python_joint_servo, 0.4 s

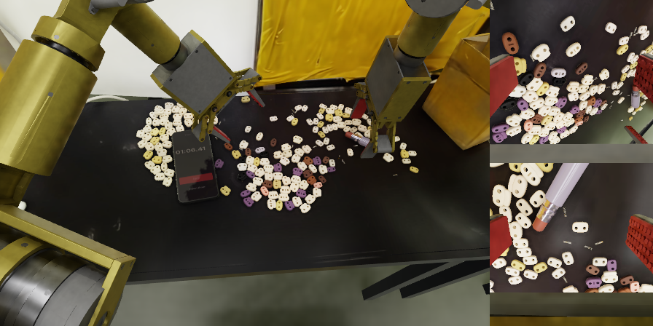R joints -32 114 -137 36 28 -91 -44, 565 -116 43, 2 1 -100, -100 0 -2, 83. L joints -134 -104 110 -65 -29 92 -63, 593 111 63, 9 -50 -86, 52 -71 47, 83. Camera 207 141 559, 51 -5 -86, -5 -100 2
right.servo_j([-0.554, 1.993, -2.399, 0.627, 0.491, -1.592, -0.761])
right.gripper.move(0.083)
left.servo_j([-2.341, -1.818, 1.914, -1.135, -0.502, 1.598, -1.108])
left.gripper.move(0.083)

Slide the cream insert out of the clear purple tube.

right.servo_j([-0.559, 1.991, -2.400, 0.628, 0.491, -1.592, -0.761])
left.servo_j([-2.492, -1.928, 2.227, -0.812, -0.495, 1.511, -0.703])
